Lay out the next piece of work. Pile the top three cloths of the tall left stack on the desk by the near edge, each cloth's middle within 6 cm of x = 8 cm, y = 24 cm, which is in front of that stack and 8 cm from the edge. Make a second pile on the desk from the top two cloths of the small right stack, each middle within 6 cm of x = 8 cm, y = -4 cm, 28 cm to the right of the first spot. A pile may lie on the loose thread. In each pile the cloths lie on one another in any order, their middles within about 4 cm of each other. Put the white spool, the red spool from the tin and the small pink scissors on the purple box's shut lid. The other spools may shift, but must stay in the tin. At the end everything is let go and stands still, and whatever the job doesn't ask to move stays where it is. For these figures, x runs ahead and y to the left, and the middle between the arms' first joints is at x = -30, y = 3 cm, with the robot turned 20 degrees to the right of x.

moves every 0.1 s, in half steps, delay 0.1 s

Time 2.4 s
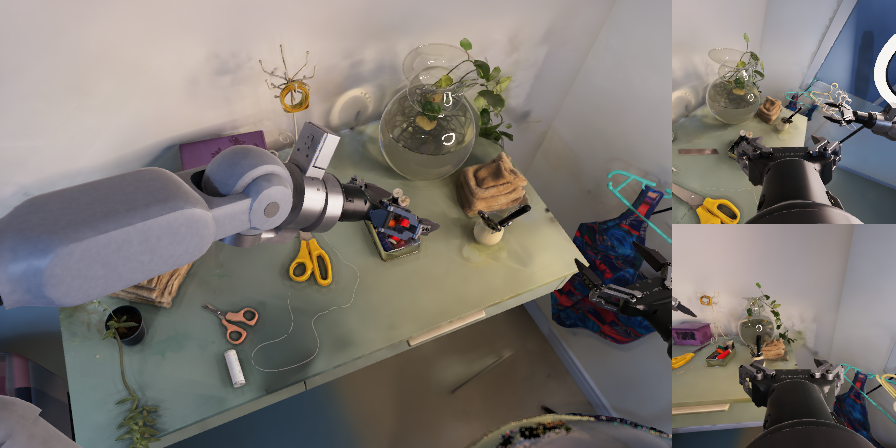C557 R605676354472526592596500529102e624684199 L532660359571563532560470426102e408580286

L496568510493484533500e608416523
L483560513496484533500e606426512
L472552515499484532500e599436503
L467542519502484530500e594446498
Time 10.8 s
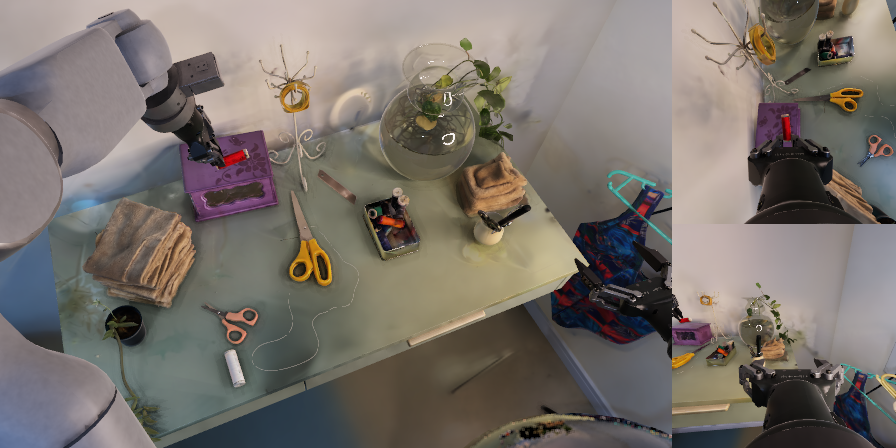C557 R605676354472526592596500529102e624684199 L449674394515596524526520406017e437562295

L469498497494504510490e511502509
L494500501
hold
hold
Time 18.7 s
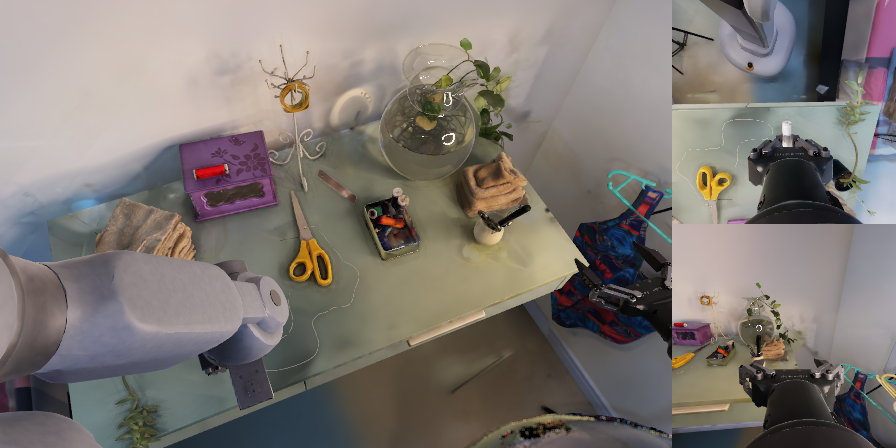C557 R605676354472526592596500529102e624684199 L460700313482598511408488462018e441548273

L503484499
L500496500
hold
hold
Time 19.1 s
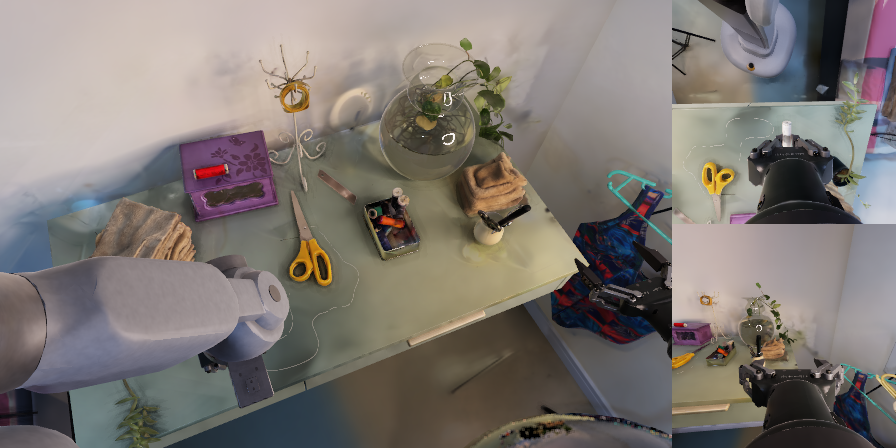C557 R605676354472526592596500529102e624684199 L461697313483598511408488463018e439547269

L501498506e499502502
L506494525e495506508
L511490554503500499490e492510521
L516484583e488516530
L519476604507498497490e485522538
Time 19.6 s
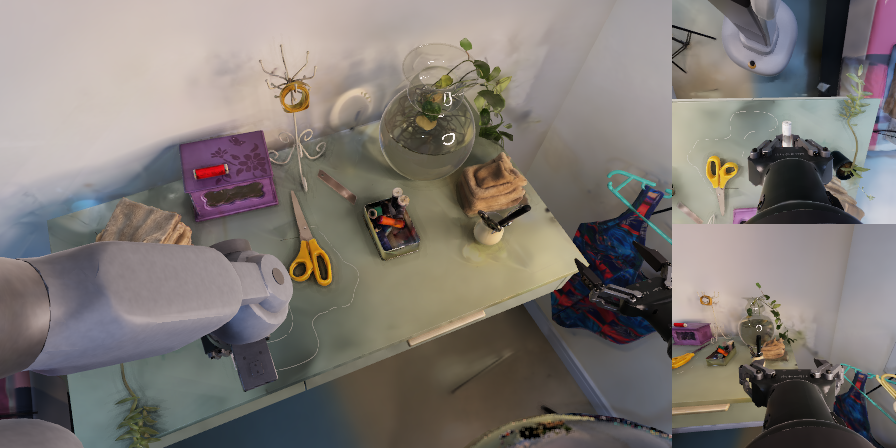C557 R605676354472526592596500529102e624684199 L462696319482598512408488463018e438549272

L522468627508498495490e482528543
L522464637508496495490e480534551
L519458649509494494490e479540555
L515452653509492494490e477544556
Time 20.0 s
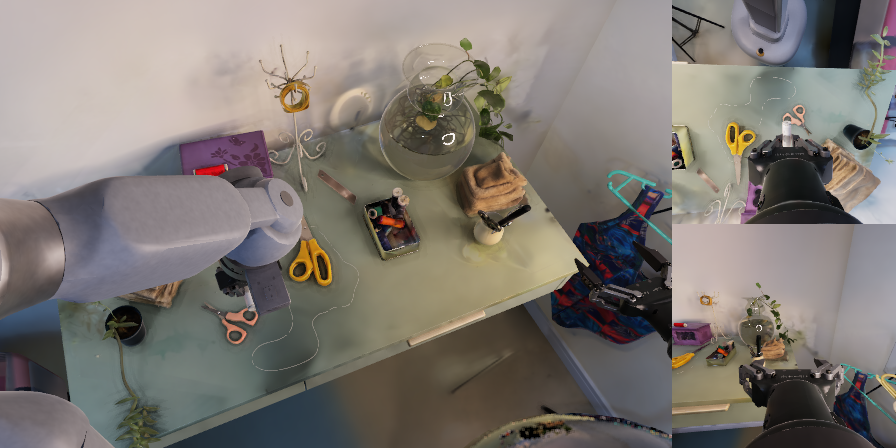C557 R605676354472526592596500529102e624684199 L466690343485598515408491461018e434555281

L504448656509488494490e477550556
L492446651508486491490e478554554
L476446643506482490490e475556551
L461450634505480492490e477558547
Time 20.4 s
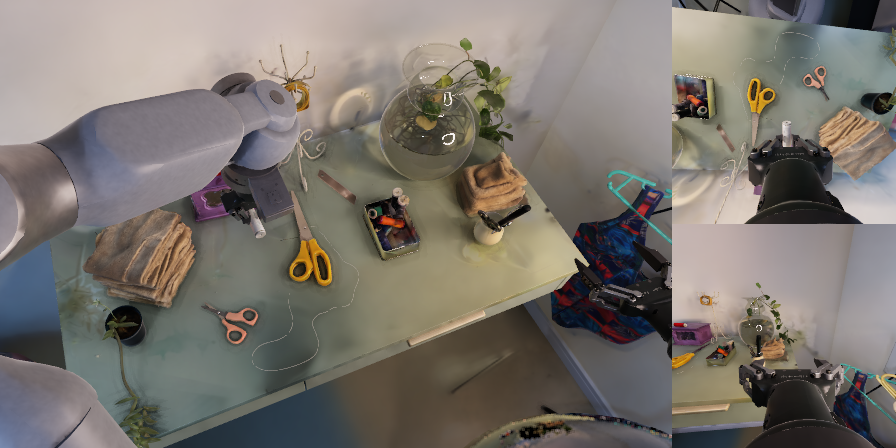C557 R605676354472526592596500529102e624684199 L466680371488598518411497454018e430565292

L449456619505480492490e480558544
L438462603504478490490e479556537
L427468586503478492490e480552532
L425476571500480493490e483548527
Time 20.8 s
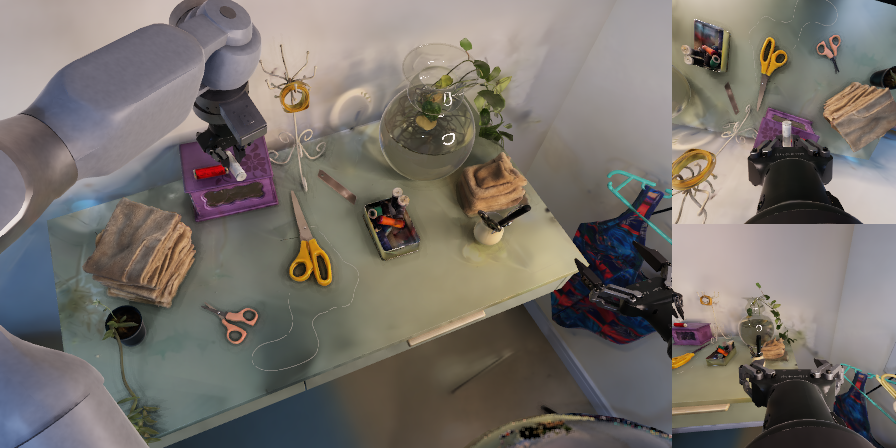C557 R605676354472526592596500529102e624684199 L456672393491598518418503443018e425576300

L426484553499482494490e486542522
L435490539500484496490e488536516
L451494526500488496490e489526510
L470496514499492497490e494516506
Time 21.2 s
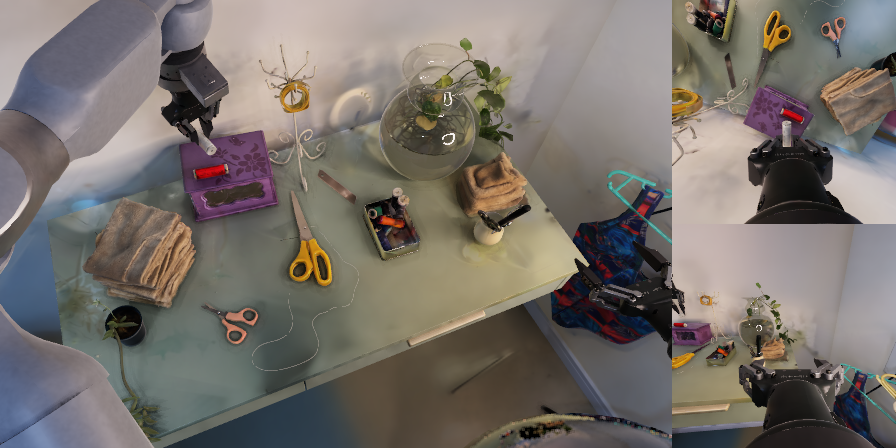C557 R605676354472526592596500529102e624684199 L442670402492598516425505434018e423583304

L487500506e498506503
hold
hold
hold
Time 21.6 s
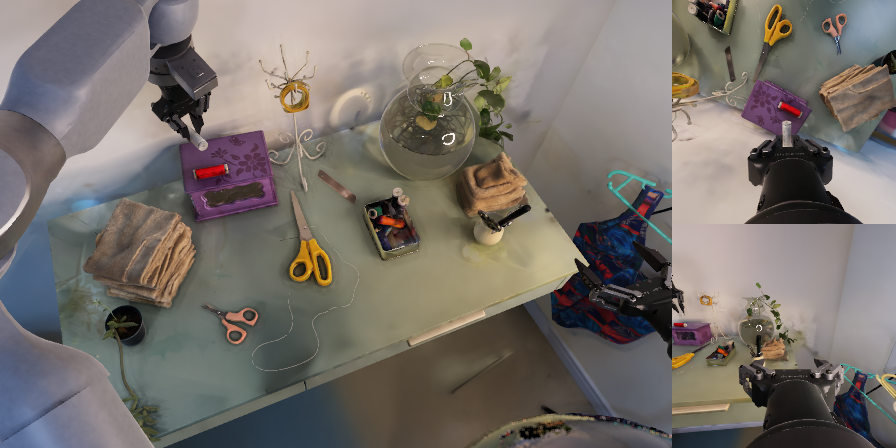C557 R605676354472526592596500529102e624684199 L439669403492598516427505432018e422585305

hold
L500514500
L500524500
L498532499
L498532499
L499532497e508494503
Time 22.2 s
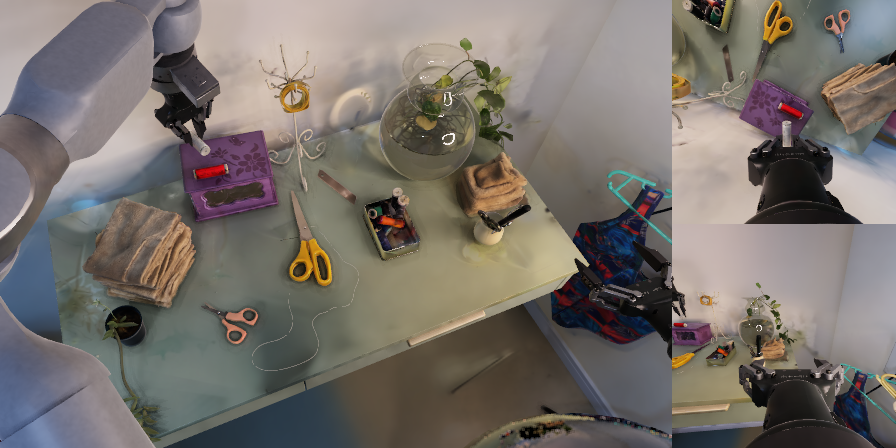C557 R605676354472526592596500529102e624684199 L440674404493598516427506432018e422586305

L499530497e509492501
L498526499
L502516501
L501514498
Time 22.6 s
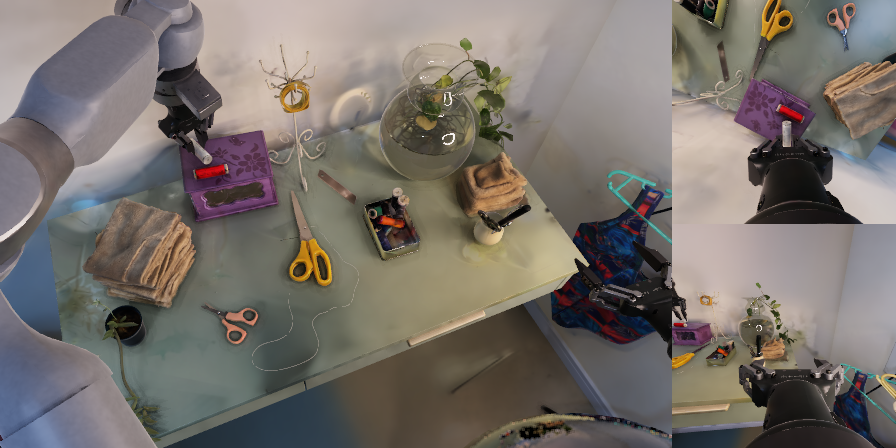C557 R605676354472526592596500529102e624684199 L439679404493598516427506432018e423586306

L500506500500500500514
L500502500500500500511
L500500500502500501510
hold
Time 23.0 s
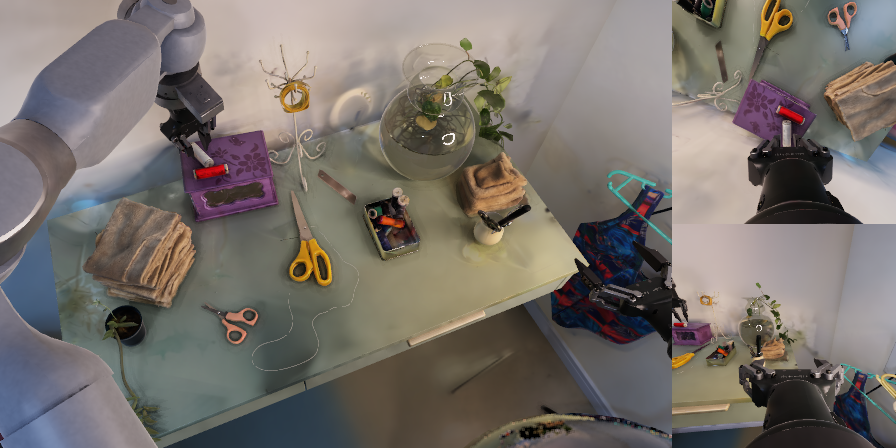C557 R605676354472526592596500529102e624684199 L440681403493598516427505432027e423586306

hold
hold
hold
L500488500
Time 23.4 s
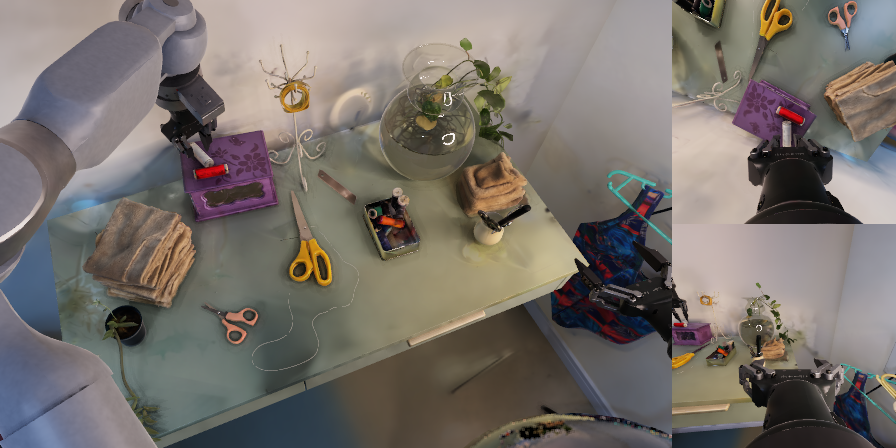C557 R605676354472526592596500529102e624684199 L440681403492598516427505432028e423586306

L501476498
L501468498
L503472499
L505476492500500500514e510478492
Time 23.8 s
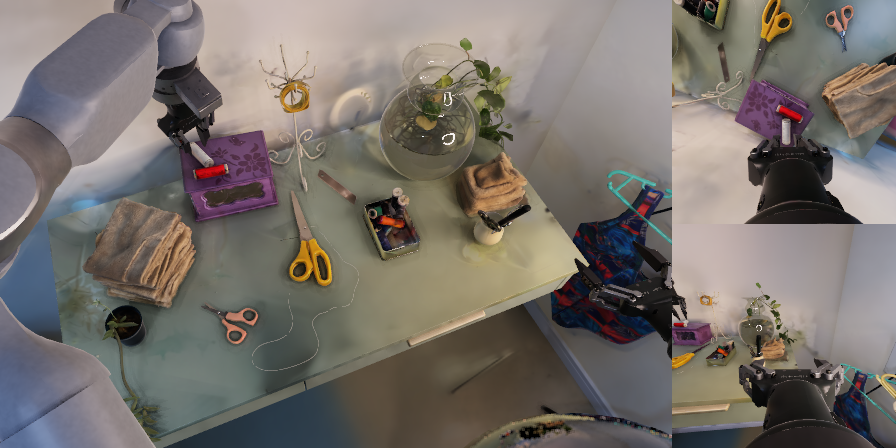C557 R605676354472526592596500529102e624684199 L439677403492598516427506432028e423585305

L510478485500500500514e507474488
L511476483499502502510
L510480480
L509482482
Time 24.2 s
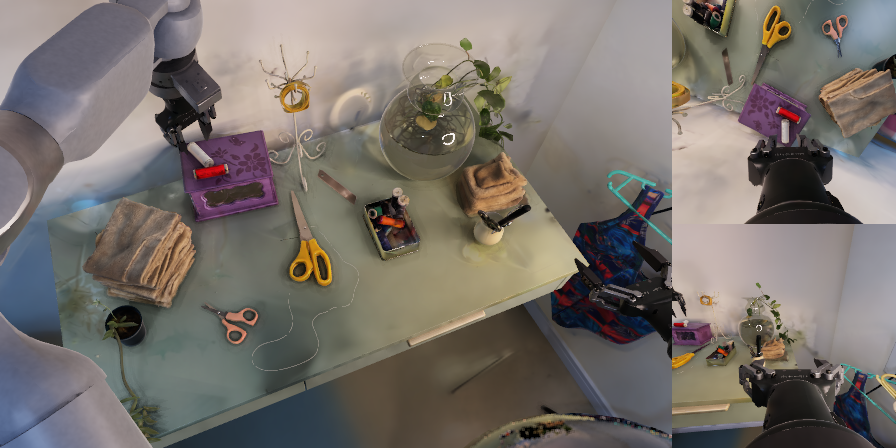C557 R605676354472526592596500529102e624684199 L441672400492598516427505432042e423581302

L510480480500500500514
L508480479500500500514
L508478479500500500510e507470481
L508480479e512468481
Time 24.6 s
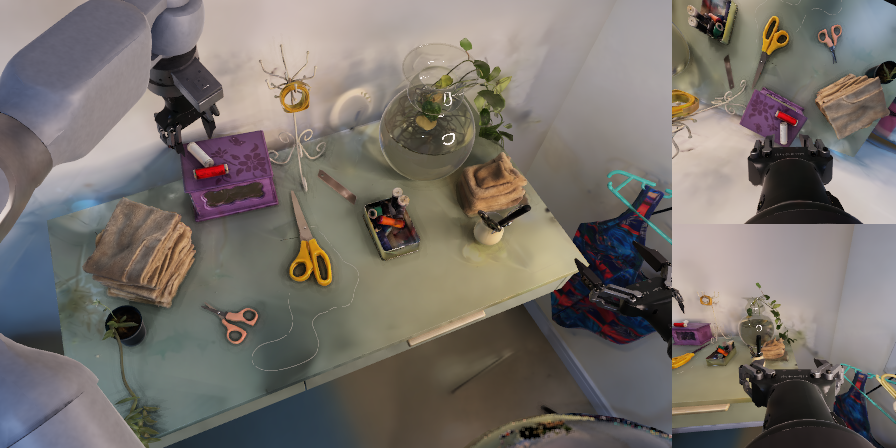C557 R605676354472526592596500529102e624684199 L442668397492598516427506432054e422578299

L508480484
L506490490
L503498495
hold
